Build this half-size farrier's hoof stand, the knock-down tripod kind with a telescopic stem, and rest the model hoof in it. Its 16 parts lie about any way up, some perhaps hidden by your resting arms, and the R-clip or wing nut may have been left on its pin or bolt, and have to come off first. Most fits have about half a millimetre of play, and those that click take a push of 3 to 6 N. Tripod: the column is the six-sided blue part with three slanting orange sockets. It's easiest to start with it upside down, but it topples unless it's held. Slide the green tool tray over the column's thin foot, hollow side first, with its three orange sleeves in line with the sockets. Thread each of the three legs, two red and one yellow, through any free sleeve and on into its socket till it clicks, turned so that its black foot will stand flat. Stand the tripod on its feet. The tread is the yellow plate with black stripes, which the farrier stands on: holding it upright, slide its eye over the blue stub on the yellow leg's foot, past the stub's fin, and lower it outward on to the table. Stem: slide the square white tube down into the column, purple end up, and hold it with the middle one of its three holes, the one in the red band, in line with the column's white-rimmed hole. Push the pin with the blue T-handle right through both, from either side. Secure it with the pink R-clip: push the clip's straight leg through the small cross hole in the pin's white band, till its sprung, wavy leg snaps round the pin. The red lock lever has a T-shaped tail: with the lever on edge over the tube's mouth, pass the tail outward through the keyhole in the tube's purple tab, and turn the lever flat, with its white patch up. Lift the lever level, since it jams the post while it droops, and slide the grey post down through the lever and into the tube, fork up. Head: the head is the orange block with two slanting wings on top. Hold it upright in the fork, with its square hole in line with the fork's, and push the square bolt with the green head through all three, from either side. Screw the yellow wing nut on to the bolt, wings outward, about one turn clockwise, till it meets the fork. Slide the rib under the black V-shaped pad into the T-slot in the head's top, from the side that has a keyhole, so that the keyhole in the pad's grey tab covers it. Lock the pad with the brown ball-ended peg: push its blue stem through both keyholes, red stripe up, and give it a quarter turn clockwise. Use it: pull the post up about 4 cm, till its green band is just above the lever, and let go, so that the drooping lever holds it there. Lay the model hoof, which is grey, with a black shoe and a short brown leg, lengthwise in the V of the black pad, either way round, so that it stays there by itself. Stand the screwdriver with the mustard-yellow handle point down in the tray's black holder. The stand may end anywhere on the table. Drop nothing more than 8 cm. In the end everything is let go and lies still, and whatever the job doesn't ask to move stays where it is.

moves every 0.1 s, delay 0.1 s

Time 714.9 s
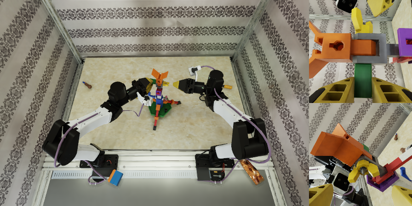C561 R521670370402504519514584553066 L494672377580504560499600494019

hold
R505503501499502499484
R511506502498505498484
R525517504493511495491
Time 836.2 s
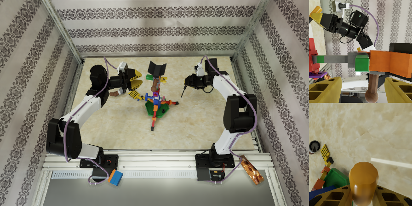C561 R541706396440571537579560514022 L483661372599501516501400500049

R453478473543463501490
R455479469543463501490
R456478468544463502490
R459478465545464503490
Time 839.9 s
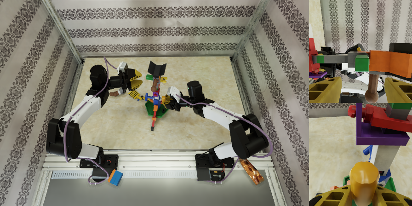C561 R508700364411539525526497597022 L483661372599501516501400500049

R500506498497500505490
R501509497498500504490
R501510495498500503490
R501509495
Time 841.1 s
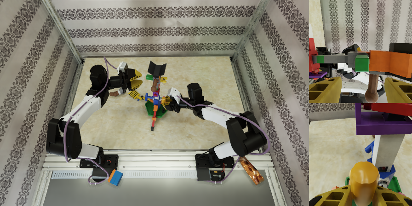C561 R508702363410536524526501597022 L483661372599501516501400500049

hold
hold
hold
hold
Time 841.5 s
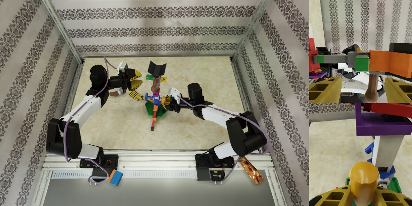C561 R508702363409535524526501597022 L483661372599501516501400500049

hold
R500501500
R500502500
R500503500
R500504501
R500504501
R500505501
R500506501
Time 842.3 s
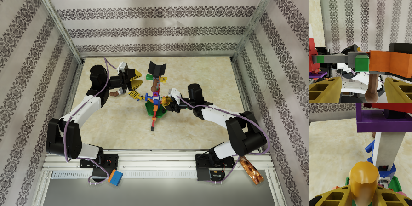C561 R508703363409535524526501597022 L483661372599501516501400500049

R500506502
R500506502499501500490
R500506501
R500506501
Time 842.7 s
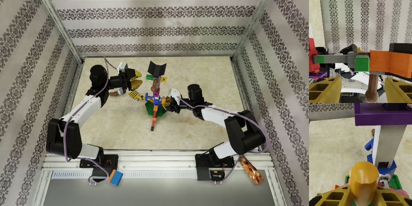C561 R508704363410535524526501596022 L483661372599501516501400500049

R500506501
R500506501
R500505501
R500504500
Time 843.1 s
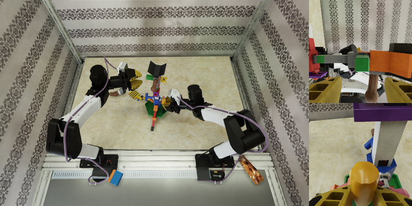C561 R508705363409535524527501596022 L483661372599501516501400500049

R500504500
R500503500
R500503500
R500503500
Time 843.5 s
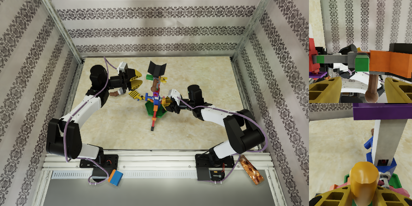C561 R508705363409535525527501596022 L483661372599501516501400500049

R500502500
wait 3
R500502500
R500503500
R500506500
R500508499
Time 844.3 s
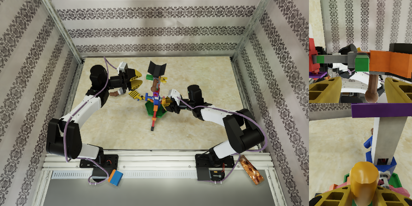C561 R508706364410535524527502596022 L483661372599501516501400500049

R500510499
R500510499500501500490
R499507499
R500507499
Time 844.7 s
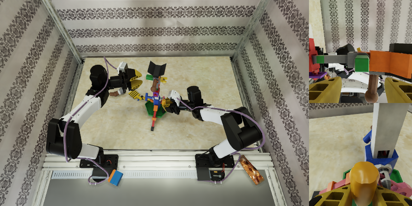C561 R508709364410536525527502596022 L483661372599501516501400500049

R500507500
R500508500
R500508500501501500490
R501508500
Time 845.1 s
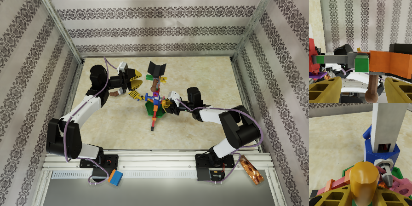C561 R508711364410535525528502596022 L483661372599501516501400500049

R501506501
R501503501
hold
hold
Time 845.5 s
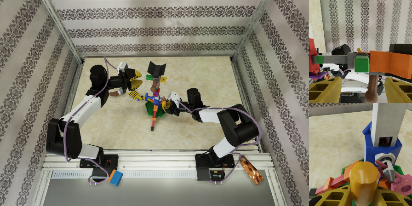C561 R508713364410535526528502596022 L483661372599501516501400500049

hold
R499501499
R499503499502502500490
R500506499
R500508500502503500490
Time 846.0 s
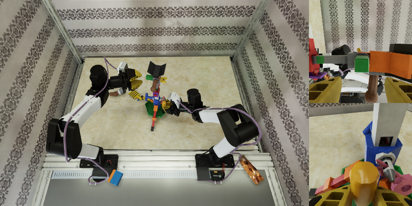C561 R509713363410534526528501596022 L483661372599501516501400500049

R499510501
R499510501
R499507501
R499504501
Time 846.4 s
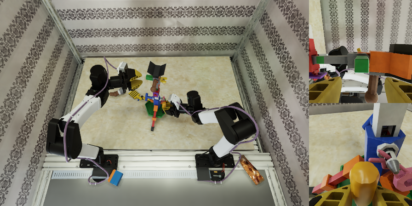C561 R509716363410534528530501595022 L483661372599501516501400500049

R499502501
R499502501
hold
hold
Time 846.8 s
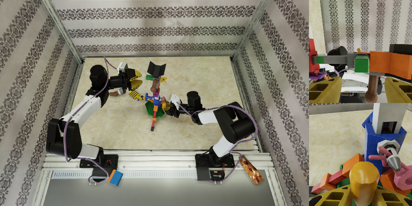C561 R509717363410534528530501595022 L483661372599501516501400500049

hold
hold
hold
hold
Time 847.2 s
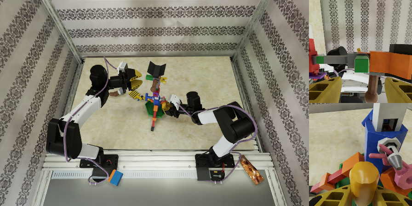C561 R509717363411535529531501595022 L483661372599501516501400500049

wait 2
R500498501501500500532 L496503502503500502500
R500498501501500500532 L492506504505499503500
R505497499501500500525 L479514509512498507500
R509495498 L469521512517497510500
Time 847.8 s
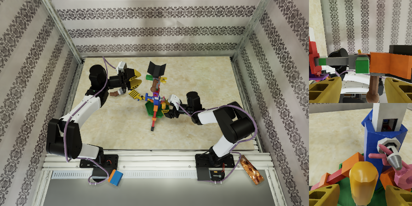C561 R508717363411535529531501595052 L481661373598502518503400496049

R521491495 L458526512523498513500
R530486491 L454529509527499515500
R529485490 L457531510529500517500
R522490486499496500500 L462531511530501518500
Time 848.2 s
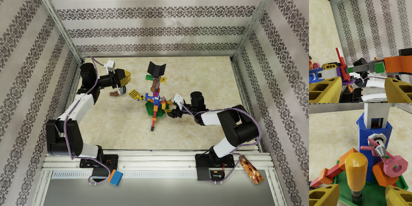C561 R514715364412534533535499594052 L466667380595509529517405474049

R511498485497494499500 L470534517530501521500
R506503485496495499500 L473537522529500523500
R503502488497495499500 L474540525528501526500
R502500490498496500500 L472543527528500529500
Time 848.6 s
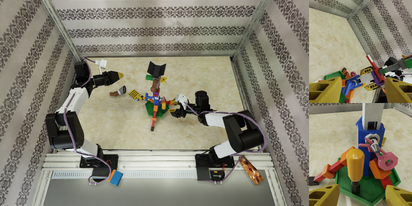C561 R518713363411534532534499594052 L455676388592518536536422448049

R502499491499496500500 L470546525527502532500
R502498492499497500500 L469548521525504534500
R502499493 L467550517523508535500
R502500495 L466551512521511536500
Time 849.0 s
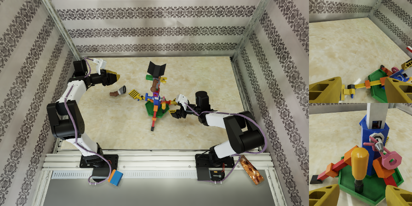C561 R518713361411534530532499595052 L445687399583533544555455430049

R501502497 L466552505518515536500
R501502499 L467553500516519536500
L467552494514523535500
L467552489512526534500
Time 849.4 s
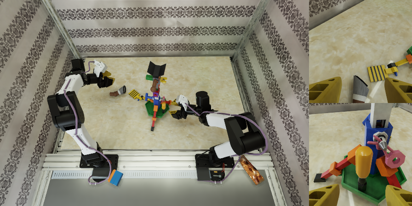C561 R518713360411534528530500595052 L433700405573551545556493417049

L468551482510530531500
L469549477508534530500
L473545473505535525500
L477541470502535521500
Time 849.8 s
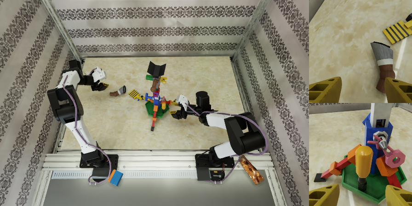C561 R518713360411534528530500595052 L421713406563568538531524408049

L486531470499529514500
L493523471497523509500
L501515474494515504500
L504510478493509500500
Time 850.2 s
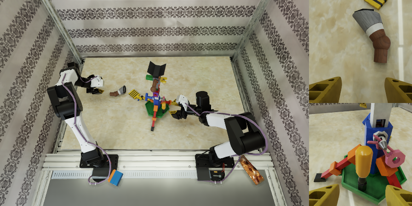C561 R518713360411534528530500595052 L414721403557577529501534406049

L505508481492505498500
L506508483491503496500
L506507483490501496500
L506507483490501496500
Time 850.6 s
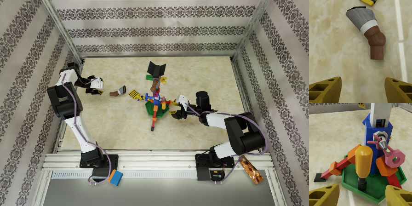C561 R518713360411534528530500595052 L414721402556578527495535407049

L506506484491500496500
L505504487492500496500
L504502490494500497500
L503501494496500498500
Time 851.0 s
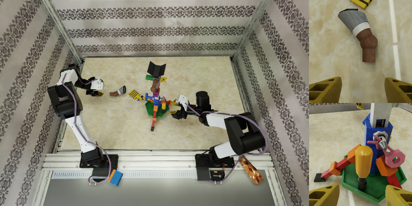C561 R518713360411534528530500595052 L415723399558579521495530405049

L502499497
L501498500
L501498501
L501498502
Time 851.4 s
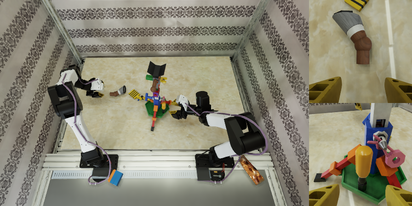C561 R518713360411534528530500595052 L415724398559579519496526404049

L501498502
L500498502
L501499502
L501499501
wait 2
L503506502
L506513503
L511523505500500499500
L513531506
L515534505498499498500
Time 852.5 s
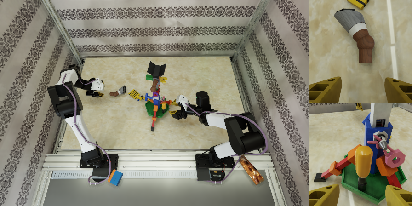C561 R518713360411534528530500595052 L415725399558579520495528404049

L516529505
L514523506
L511516505
L511516504
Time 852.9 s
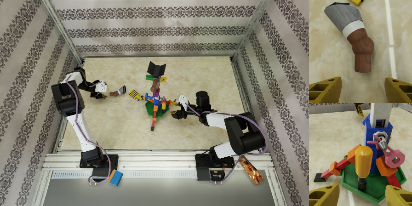C561 R518713360411534529530500595052 L419732400559579519495527404049

L511516502
L512517501
L512517500
L512517501
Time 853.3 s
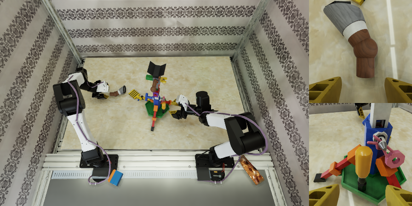C561 R518713360410534529530500595052 L420734401559579520496527404049

L511517501
L510515501
L509513500
L508511499
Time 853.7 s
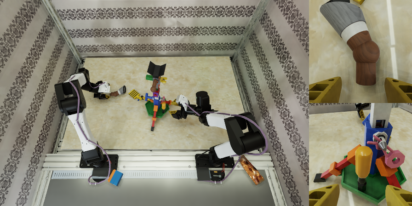C561 R518713360410534529530500595052 L422736402559579520496527404049

L507511498
L507511498
L507510498
L507510498
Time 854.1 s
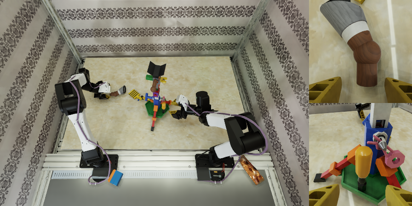C561 R518713360410534529530500595052 L422737402559579520496528404049

L506508498
L504504499
hold
hold
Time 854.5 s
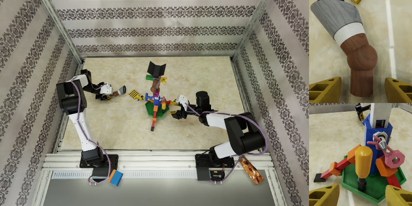C561 R518713360410534529530500595052 L423739401559578519497526403049

hold
hold
hold
L500499499499501500460
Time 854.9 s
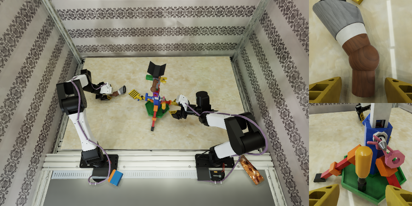C561 R518713360410534529530500595052 L424739402560578520497526404049

L500499499500501500460
L500499499500500500469
L500499499500501500476
L500499499500501500476
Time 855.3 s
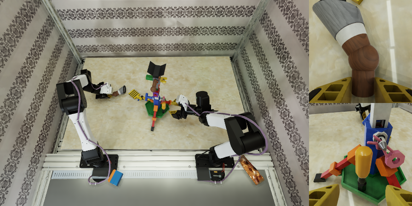C561 R518713360411534529530500595052 L424739402560578519497526404025

L500499500500500500476
L500492499
L500484499
L500477499
L500469500
L499470503
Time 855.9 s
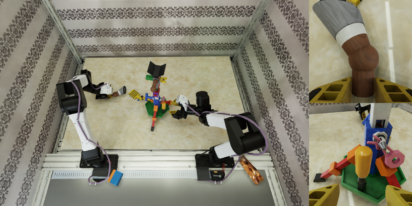C561 R518713360411534529530500595052 L424739400560578517497524403025

L498471506503501501490
L498474506504501501490
L498476506504500502490
L499478505505500502490
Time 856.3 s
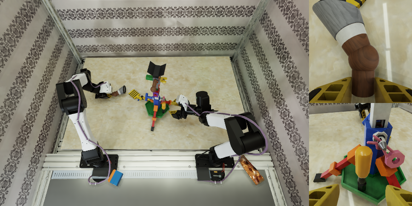C561 R518713360411534529530500595052 L424737400561578516497522402025

L498479505505500502490
L498480505505500502490
L499485504503500501490
L499493503
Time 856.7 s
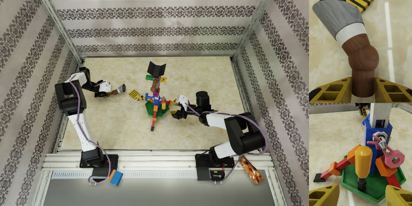C561 R518713360411534529530500595052 L424732401560578518497525403025

hold
L500502499
L500503500
L500502500
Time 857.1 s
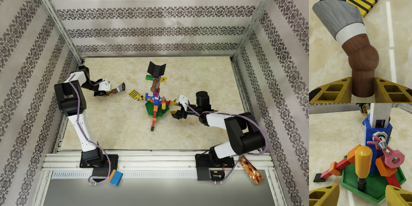C561 R518713360411534529530500595052 L424731401560578519497526403025

L499502500
L499502500
L500502500
L499502500
L500502500
L500502500
L502498502500498500490
L504494503500496500490
L512482507500491498490
L518470512501486497490
L526454515503480494490
L530445516504476491490
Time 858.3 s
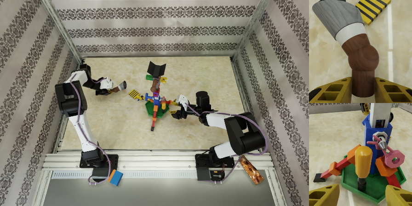C561 R518713360411534529530500595052 L428727402560577521504524403025

L533441514503474487490
L534440513503473484490
L535440510502474480490
L536438508502476477490
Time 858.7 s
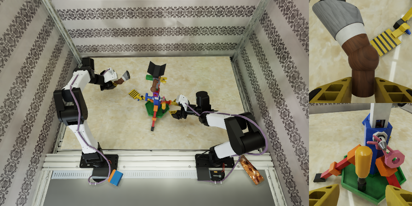C561 R518713360411534529530500595052 L438709403559572535527523407025

L537435504502478474490
L537432501503480472490
L538430495502482470490
L538427492502484468490
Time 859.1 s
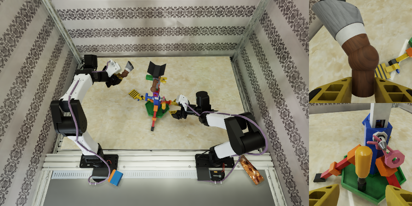C561 R518713360411534529530500595052 L450692401564561547550512415025

L537425487502487467490
L535425483501489466490
L533425477500492465490
L531425473500494464490
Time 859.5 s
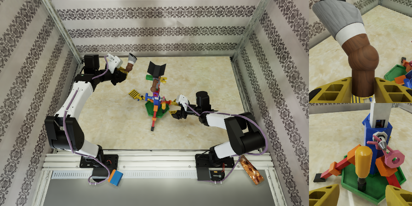C561 R518713360411534529530500595052 L461673394572545553563492422025

L529426467499497463490
L527426463499499463490
L525427458497502463490
L523427455497504463490
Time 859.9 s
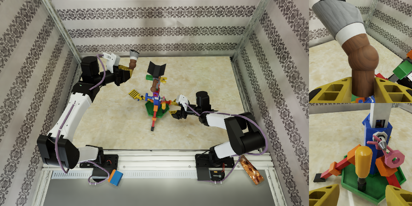C561 R518713360411534529530500595052 L470656381581525554559466427025

L529438456493508464490
L536449457490511466490
L547468466487513470490
L553483474485512474490
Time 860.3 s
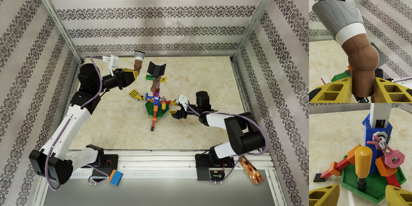C561 R518713360411534529530500595052 L482642365590506543537440430025

L544492490490507480490
L534498505495500484490
L517496515501495488490
L506489516505492490490
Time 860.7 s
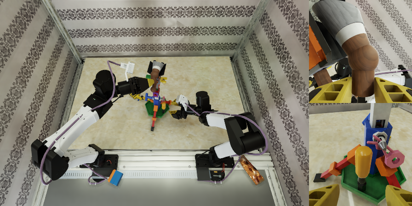C561 R518713360411534529530500595052 L497645356596501528519423439025

L500484511507493491490
L499484510508494492490
L498485509508495493490
L498486509509495493490
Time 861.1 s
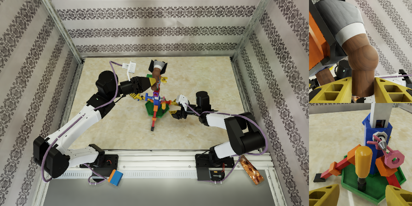C561 R518713360411534529531500595052 L499645358596500530518421441025

L498486509509495493490
L499487508508495493490
L499485506508496494490
L499483503508498495490
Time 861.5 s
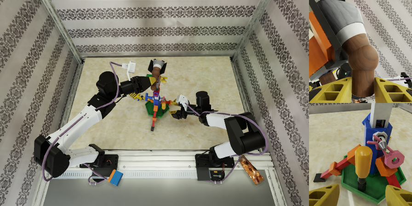C561 R518713360411534529531500595052 L498646360594498533519422441025

L499483500508499495490
L499486498506500496490
L500490498504500497490
L500495498
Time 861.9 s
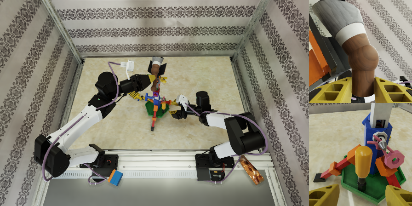C561 R518713360411534529531500595052 L498643360594493534517424437025

L500498498
hold
hold
hold
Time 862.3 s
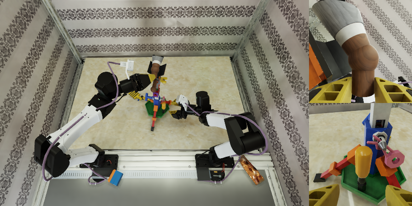C561 R518713360411534529531500595052 L498642360594491534516425436025

hold
L500503499500501501490
L500504500
L500506500501503501490
L500507500501504501490
L500507500502504501490
L501507499501504501490
